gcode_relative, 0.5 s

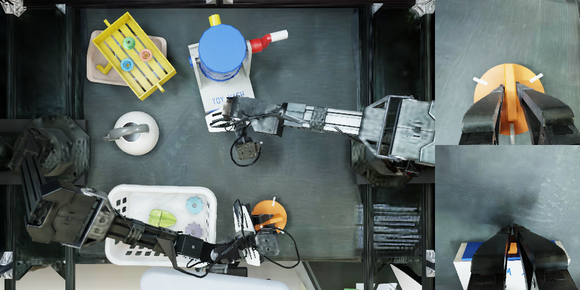R 96 -36 21, 0 0 -100, -25 97 0, 0. L -186 -135 60, 19 -77 -61, -97 -23 -1, 12. Camera 8 16 870, 1 -1 -100, 0 -100 1

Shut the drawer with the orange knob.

T1 G91 G1 X-24.3 Y-7.7 Z36.6 A2.7 B6.6 C-7.1 S0.0
T2 G91 G1 X-0.8 Y1.4 Z1.7 A-0.2 B0.1 C0.2 S29.7
